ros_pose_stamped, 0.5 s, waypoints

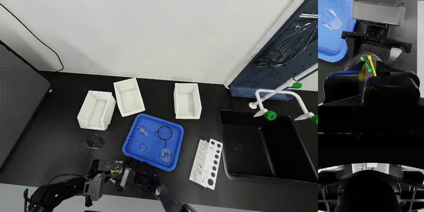R 238 226 60, 19 98 -4, -98 19 0, 75. L 219 223 146, 17 -46 -87, -98 -4 -17, 15. Camera 280 -5 776, 45 2 -89, 7 -100 1
right_pose: {position: {x: 0.2380, y: 0.2257, z: 0.0602}, orientation: {x: -0.458, y: 0.557, z: 0.440, w: 0.535}}
right_gripper: {position: 0.0754}
left_pose: {position: {x: 0.2191, y: 0.2227, z: 0.1462}, orientation: {x: 0.685, y: -0.684, z: 0.229, w: 0.104}}
left_gripper: {position: 0.0154}

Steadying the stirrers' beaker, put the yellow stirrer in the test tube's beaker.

right_pose: {position: {x: 0.2380, y: 0.2254, z: 0.0602}, orientation: {x: -0.458, y: 0.557, z: 0.440, w: 0.535}}
right_gripper: {position: 0.0719}
left_pose: {position: {x: 0.2331, y: 0.2262, z: 0.1064}, orientation: {x: 0.720, y: -0.669, z: 0.120, w: 0.136}}
left_gripper: {position: 0.0146}
